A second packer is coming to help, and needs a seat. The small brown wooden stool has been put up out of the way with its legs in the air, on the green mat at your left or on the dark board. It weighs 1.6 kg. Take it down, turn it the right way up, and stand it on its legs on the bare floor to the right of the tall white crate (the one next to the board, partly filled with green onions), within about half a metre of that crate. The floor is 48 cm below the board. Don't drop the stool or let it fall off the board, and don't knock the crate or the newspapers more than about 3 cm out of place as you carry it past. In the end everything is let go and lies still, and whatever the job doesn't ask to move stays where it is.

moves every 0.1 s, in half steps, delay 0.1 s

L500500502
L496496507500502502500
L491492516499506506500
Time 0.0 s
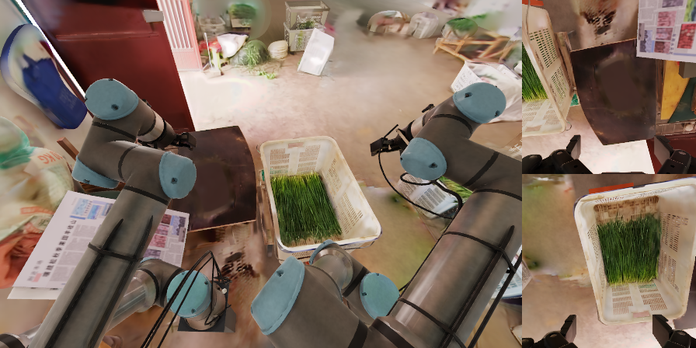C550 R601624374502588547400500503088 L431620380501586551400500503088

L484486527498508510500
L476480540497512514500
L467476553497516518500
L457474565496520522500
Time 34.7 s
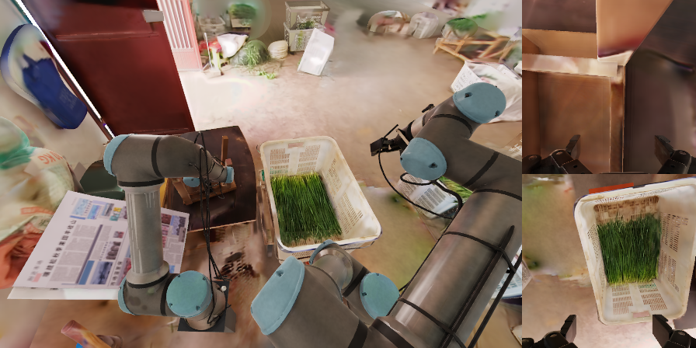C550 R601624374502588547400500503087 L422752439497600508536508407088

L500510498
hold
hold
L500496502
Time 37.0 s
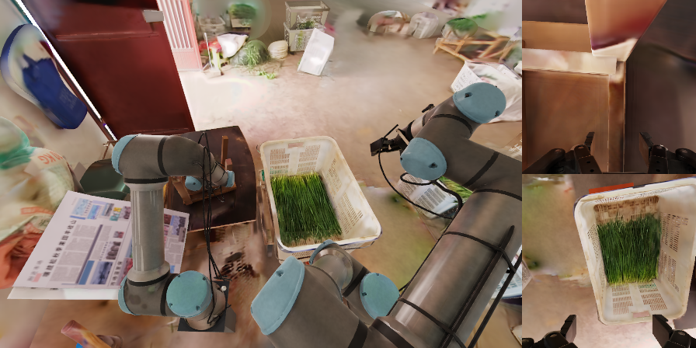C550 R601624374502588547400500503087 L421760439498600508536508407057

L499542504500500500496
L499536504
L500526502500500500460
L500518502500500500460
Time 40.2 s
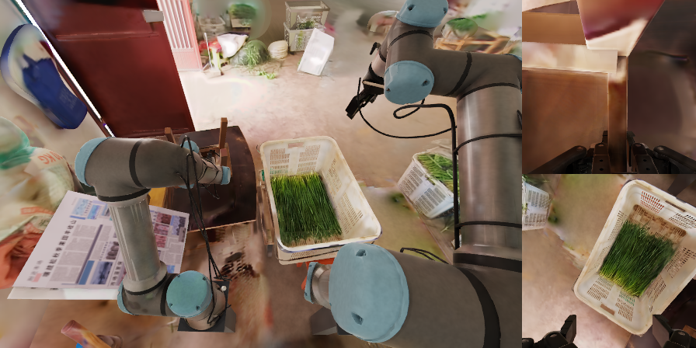C550 R579599402506592538423528443087 L418728439495595530520530407022

R430424586490444469500 L483364503536522505490
R430424586490444469500 L483364503536522503490
R430424586490444469500 L485364503536522503490
R435430581489448471500 L485374503534520503490
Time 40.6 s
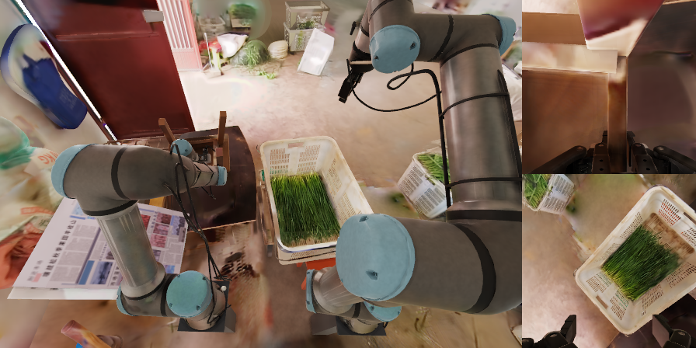C550 R570590412509593536442534426087 L416713439496590543510543410022

R440436576489452473500 L487382504532520502490
R457454555492466480500 L491412504524514501490
R471470535494478487500 L495438503518510502490
R484484519497488493500 L497460504510506500490
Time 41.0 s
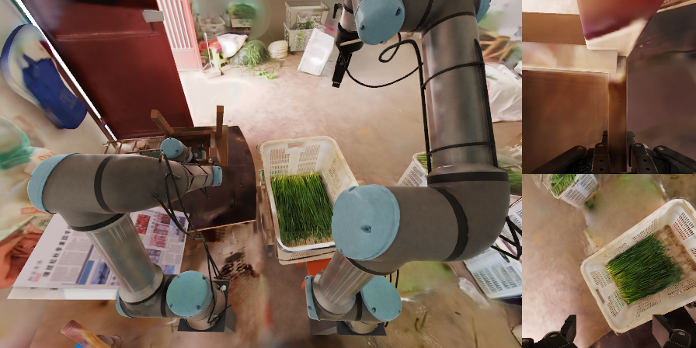C550 R563582421513593534461536415087 L415700440499584554503554416022

R492494509499494496500 L500476502506502499490
R495498505 L500482502
L500486502
L500488502
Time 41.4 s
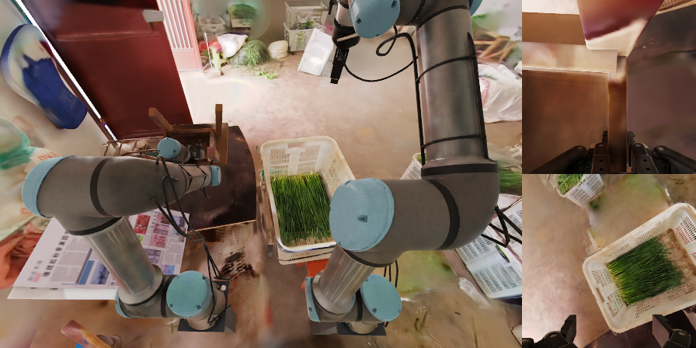C550 R562581423513593534466536413087 L414698440500583556502556417022

L500492502
L500496502
hold
hold
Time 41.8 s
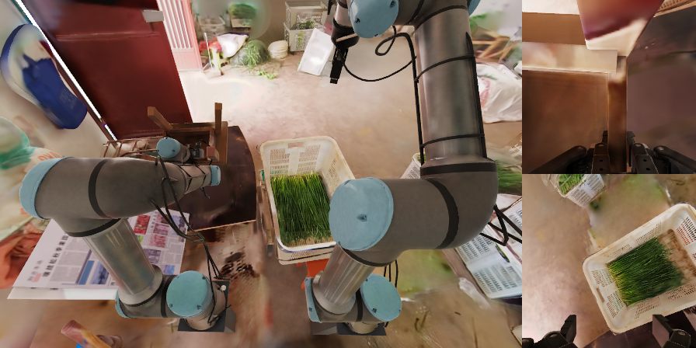C550 R562581423514593534466536413087 L414696440500582557502557418022

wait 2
L507498507502502502490
L525488527507506505490
L557472560516512509490
L599452597528518514490
L646428629542526516490
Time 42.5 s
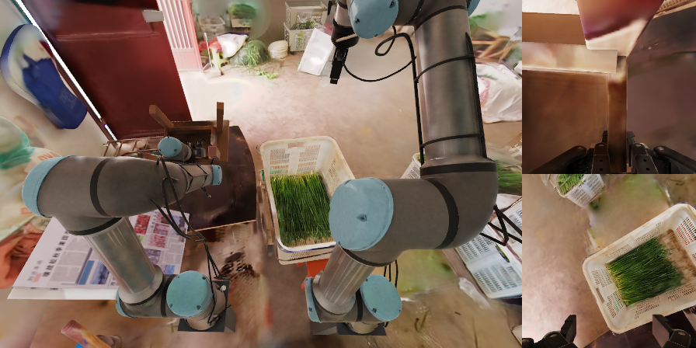C550 R562581423514593533466536413087 L417694443500581559500559419022

L696406653554530517490
L667420623544526513490
L706406624553528512490
L746390618559530512490
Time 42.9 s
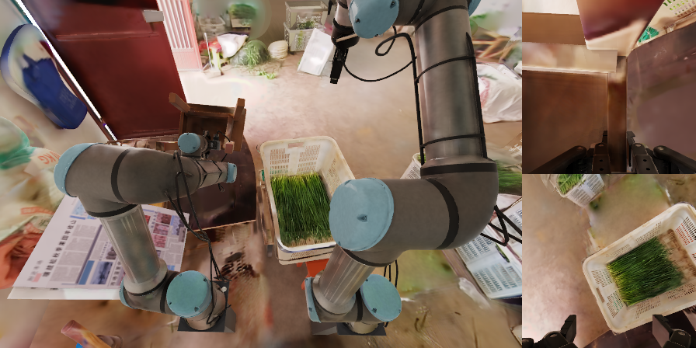C550 R562581423514593534466536413087 L436685459502568573487573433022

L707410590549524508490
L753390583558526505490
L692420552542520502490
L741400541553522498490
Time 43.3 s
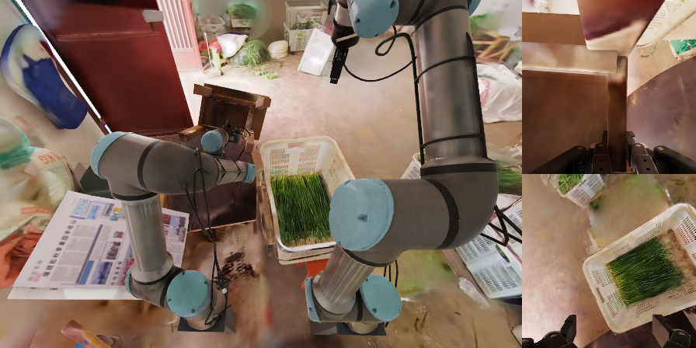C550 R562581423514593534466536413087 L462673472509550586478585452021

L785386522560524494490
L739406510550520494490
L776396483558522487490
L702426479541516490481
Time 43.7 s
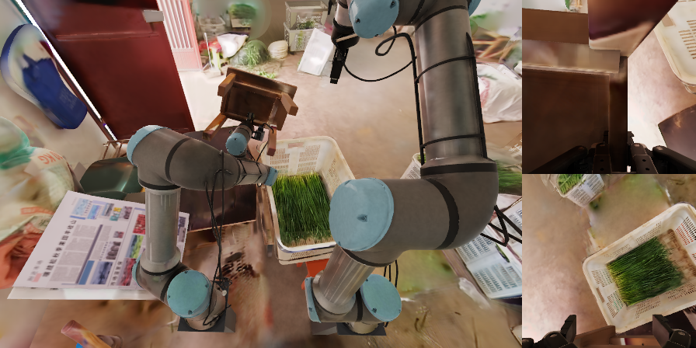C550 R562581423514593534466536413087 L492660476518530594475594475020

L736418453548518483481
L758414422551520478481
L712432430541516480490
L725432402542516474490
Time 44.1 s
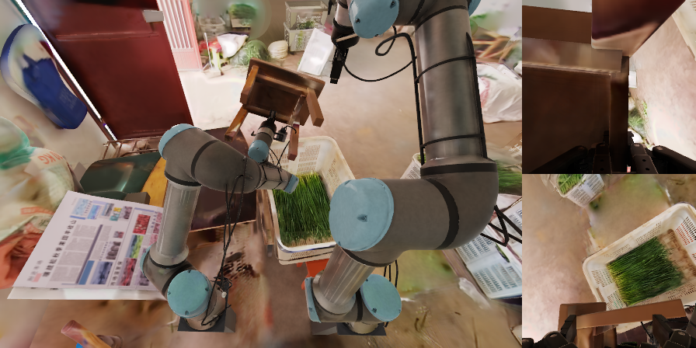C550 R562581423514593534466536413087 L520650471526509596481598496019

L719440380541516469490
L671456399531512476490
L672462385530514471490
L656472380526512471490
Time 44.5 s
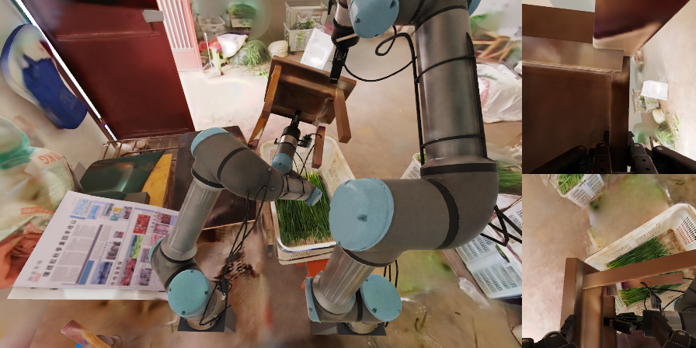C550 R562581423514593534466536413087 L545641459532489594492599514020

L645478376522512470490
L627486384520510473490
L594494408512508478490
L561500439509506485490
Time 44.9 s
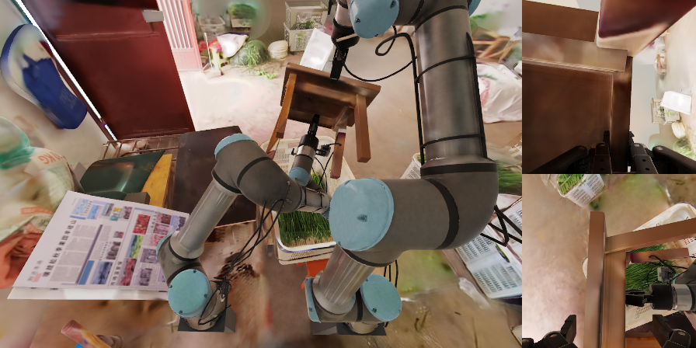C550 R562581423514593534466536413087 L562638445534476591505597524020

L536502464504504493490
L520504482
L512506490
L509506496
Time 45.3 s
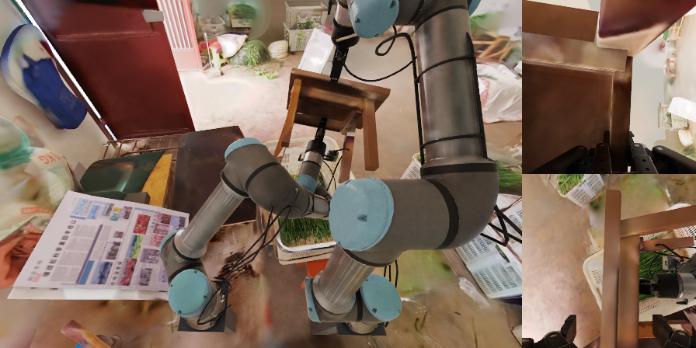C550 R562581423514593534466536413087 L567637440535471589511596527020

L507506497
L504506499
L502504500
hold
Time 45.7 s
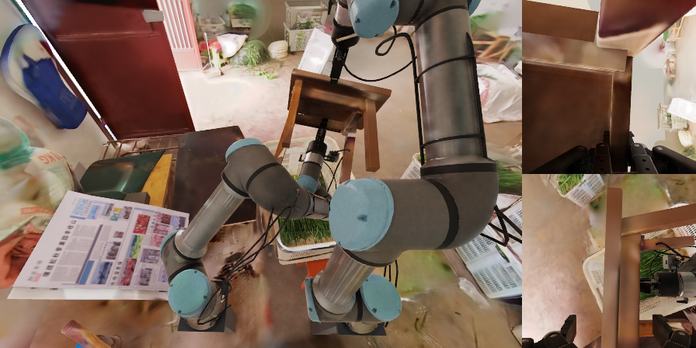C550 R562581423514593534466536413087 L568638439535472589511596526020

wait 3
R507510504500500502500
R513518509501500504500
R518528514501500506500
R520530514502500509500
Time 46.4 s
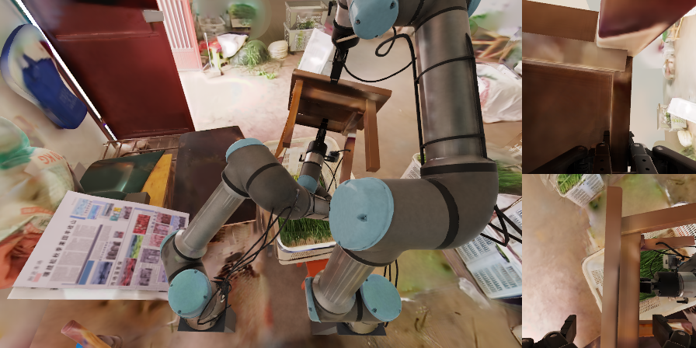C550 R562582424513593533466536413087 L568638439535472589510596526020

R522530514502498509500
R520530514502498509500
R520528512500498508500
R518524512501500506500
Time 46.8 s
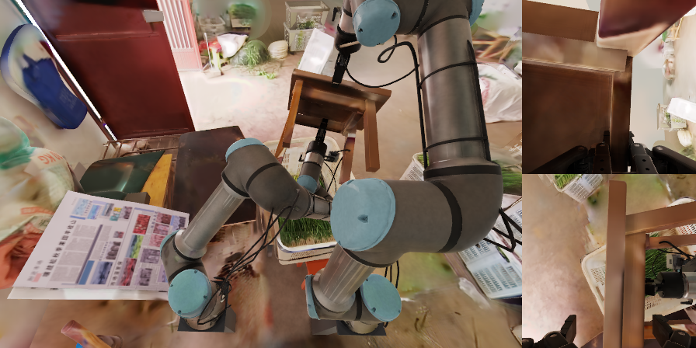C550 R565586426510594534465535413087 L568638439535472589510596526020

R513518509
R509518508501500504478
R507518507502500502478
R505518507502500502478
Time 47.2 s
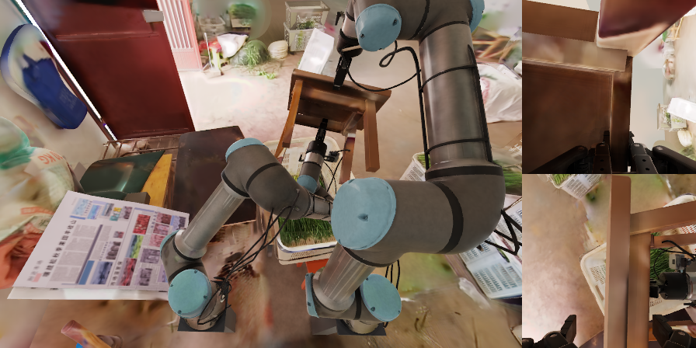C550 R566589427508594534464534413087 L568638439535472589510596526020

R503516507
R503516505500500500494
R501514504
R501512504
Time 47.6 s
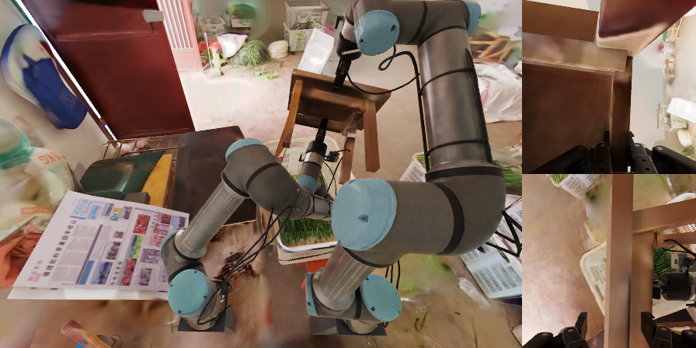C550 R567591428507594534464534413066 L568638439535472589510596526020

R501510504
R501510504
R501510504
R502510502
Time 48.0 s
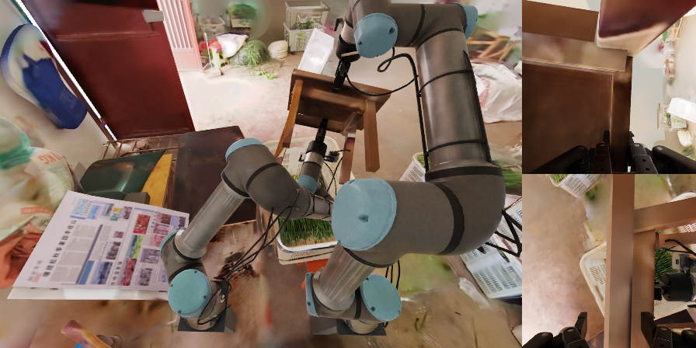C550 R567592428507594534464534413066 L568638439535472589510596526020

R502508502
R502508502
R502506502
R502506502
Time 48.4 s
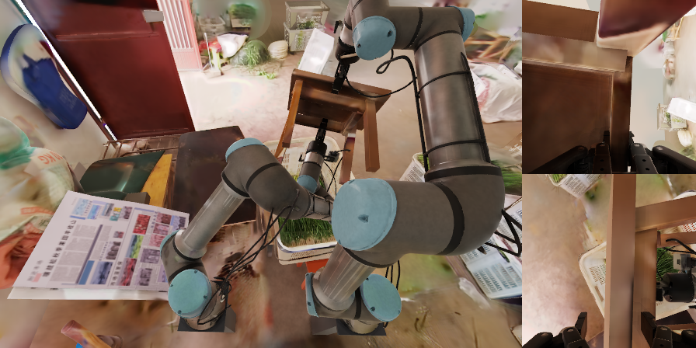C550 R567594429507594534464534413066 L568638439535472589510596526020

R502504500
R502504500
R502504500
R502504500
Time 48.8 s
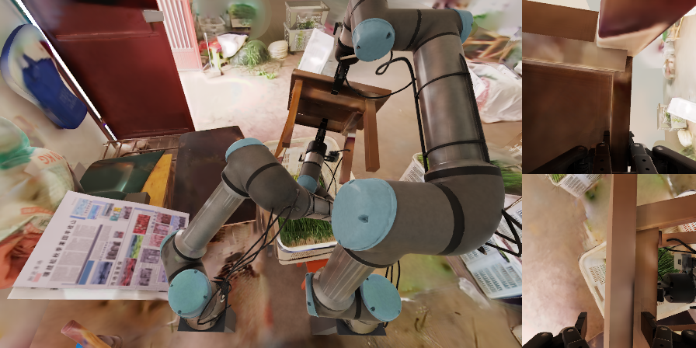C550 R567595429507594534464534413066 L568638439535472589510596526020

R502504502
R502506502
R502504502502500500460
R502502500502500500460
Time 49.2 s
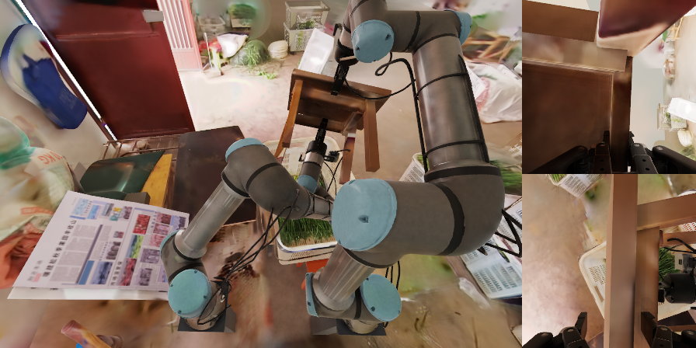C550 R567596429507594534464534413066 L568638439535472589510596526020

R502500500502500500460
hold
R500498498502500500460
R500498498500500500462
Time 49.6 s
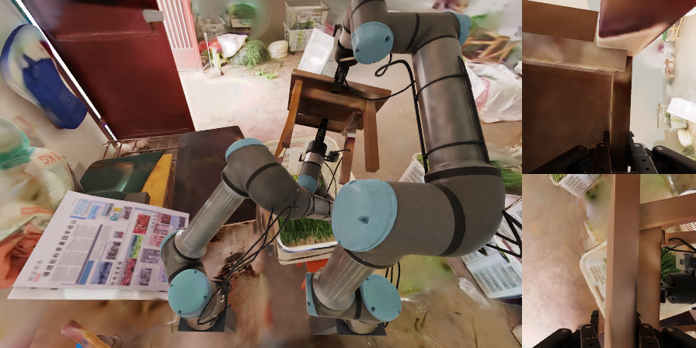C550 R567596430507594534464535413038 L568638439535472589510596526020

R500498498500500500462
R500498498500500500462
hold
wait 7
L500502500500500500540
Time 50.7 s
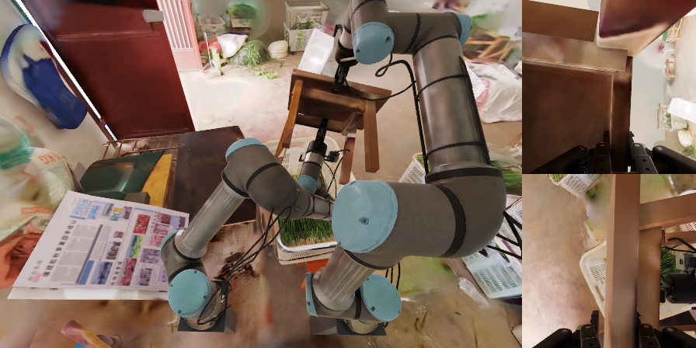C550 R567596429507594534464535413038 L568638439535472589510596526020

L500502500500500500540
L500502500500500500540
L500502500500500500540
L500502500500500500540
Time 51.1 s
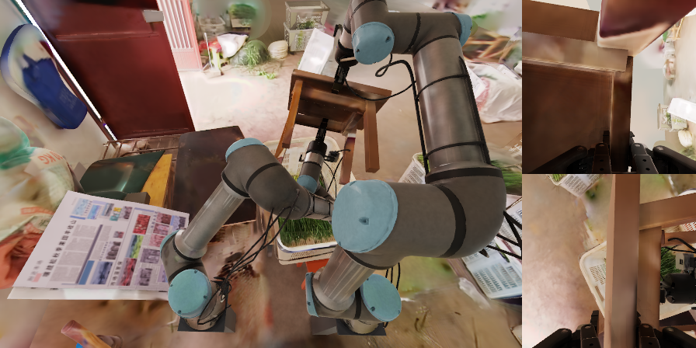C550 R567596429507594534464534413038 L568637439535471589511596526029

L502504500500500500540
L502504500500500502534
L502504500500500502529
L502506500500500502528
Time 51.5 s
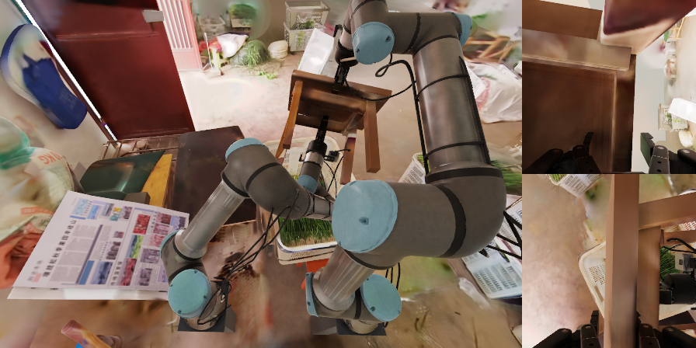C550 R567596429507594534464534413038 L568637439535471589511596527063

L502506500500500502521
L500504500500500500506
L500504500
hold
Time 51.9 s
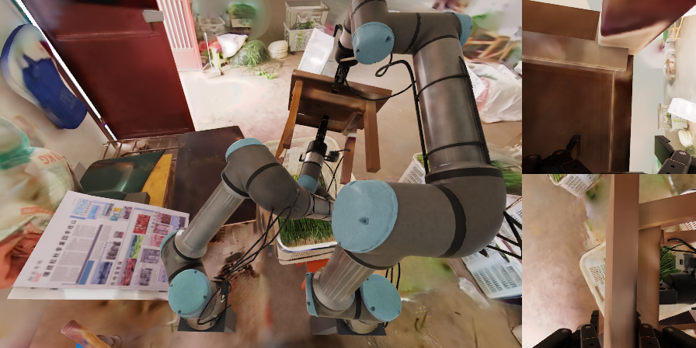C550 R567596429507594534464535413038 L568638439535472589510596527088

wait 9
R501502504
R504504513502500500490
R509508526506502501490
R518510544512502500490
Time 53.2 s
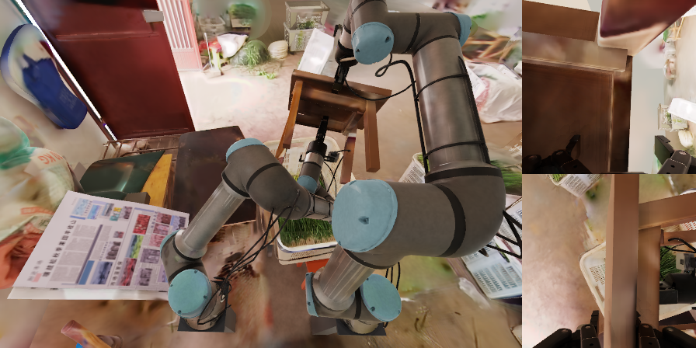C550 R567596430507594534464535413038 L568638439535471589511596527088

R528514565518502502490
R537522581522502500490
R547524595526502501490
R556528607531502500490
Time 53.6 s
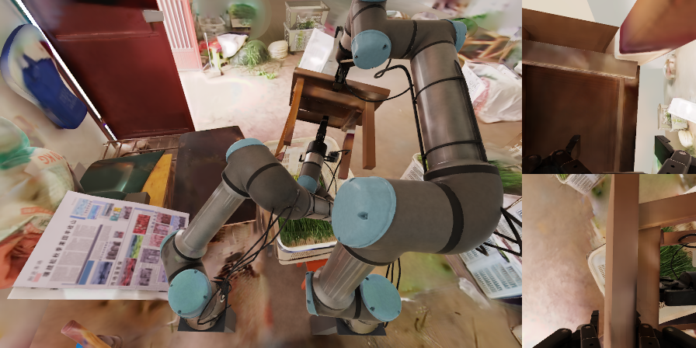C550 R570597437507591540463540416038 L568638439535471589511596527088

R565530615535502499490
R574532619539502498490
R582532620544502496490
R589532617546502495490
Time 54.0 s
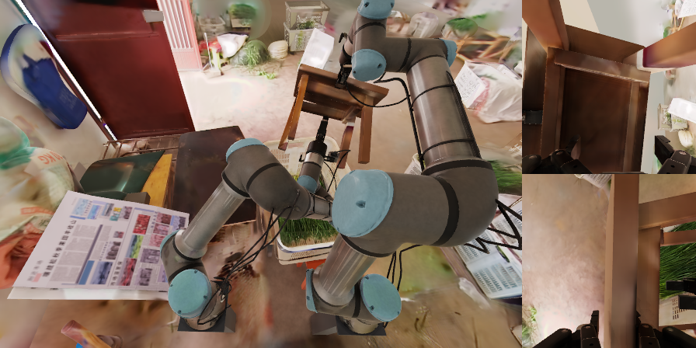C550 R577601450508585553463551423038 L568638439535471589511596527088

R594530612548502493490
R599530605549500491490
R602528593551500490490
R604526582551500488490
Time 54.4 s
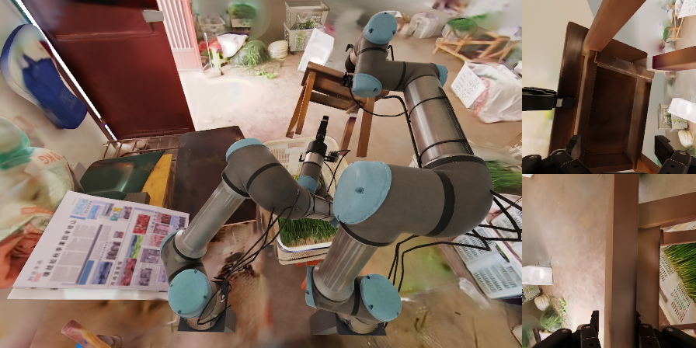C550 R588605464510573568464566434038 L568638439535471589511596527088

R605524568551500488490
R604520551550500485490
R601518536550502483490
R598516521549502481490
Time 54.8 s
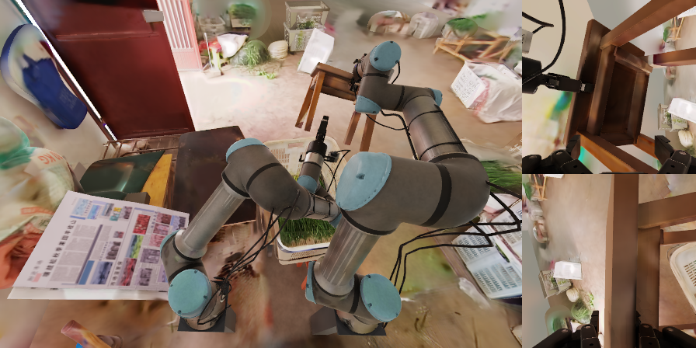C550 R601608473513556581467580450038 L568638439535471589511596527088

R590514508549502479490
R584512496547502479490
R576510485543502478490
R568508475541502478490
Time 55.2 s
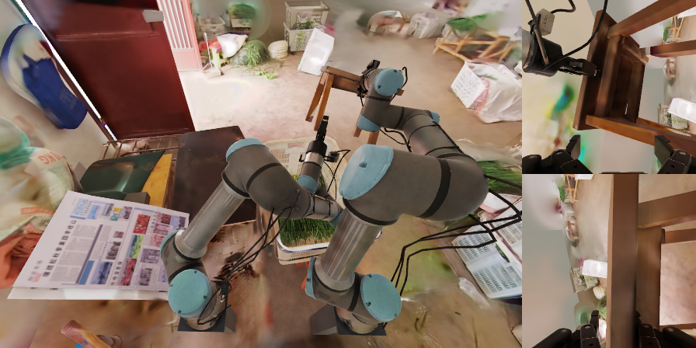C550 R612610475518538591474591467039 L568638439535471589511596527088

R559508469537500479490
R550506463534500480490
R542506461530500481490
R534504462526502483490
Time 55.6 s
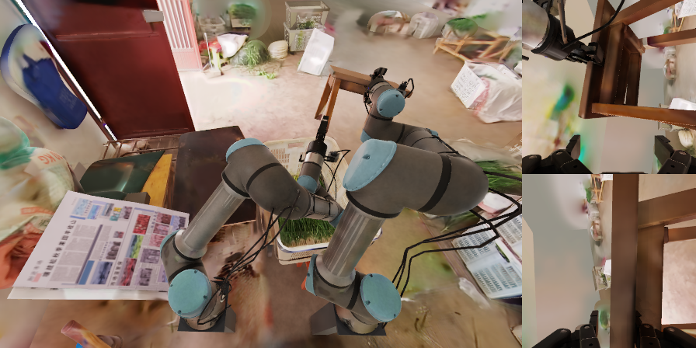C550 R619611472521522595481597482040 L568638439535471589511596527088

R527502465523502484490
R520502469519502487490
R515500476514500491490
R509500484509500494490
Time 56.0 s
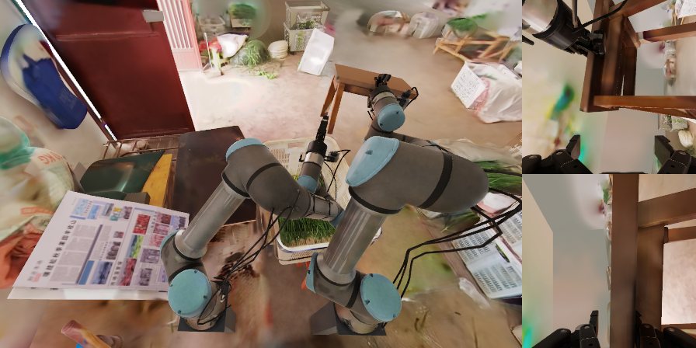C550 R623612468523511597487599492040 L568638439535471589511596527088

R506498491505500495490
R503498495
R501498496
hold
